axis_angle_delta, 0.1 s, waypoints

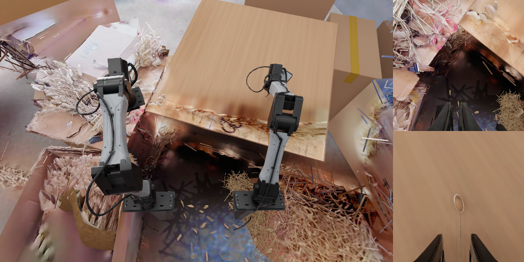R 577 -409 526, 49 -48 -73, -71 -71 -1, 24. L 306 270 769, 40 5 -91, 32 -94 9, 9. Camera -177 44 1455, 47 -1 -88, -1 -100 1

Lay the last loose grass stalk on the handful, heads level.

right position: -0.7 0.0 -2.6; rotation: 0.15 0.97 -0.18 2.8; gripper: 2.4
left position: 0.0 0.0 0.0; rotation: -0.26 0.77 0.58 0.3; gripper: 0.8
